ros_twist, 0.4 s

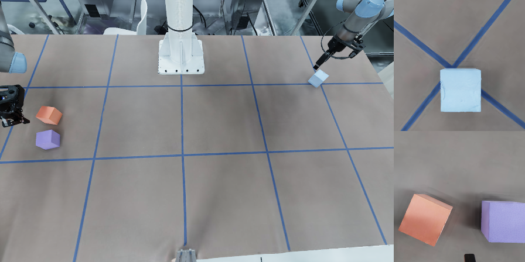R 460 -651 113, 0 0 -100, 98 21 0, 1. L 165 737 106, 0 0 -100, 61 -79 0, 87. Camera 855 -2 821, -41 7 -91, 6 100 5

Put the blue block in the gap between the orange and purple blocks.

right_twist: {linear: {x: -0.016, y: 0.071, z: -0.051}, angular: {x: 0.00, y: 0.01, z: -0.04}}
right_gripper: {position: 0.000}
left_twist: {linear: {x: 0.059, y: 0.068, z: -0.074}, angular: {x: -0.01, y: 0.00, z: -0.02}}
left_gripper: {position: 0.088}
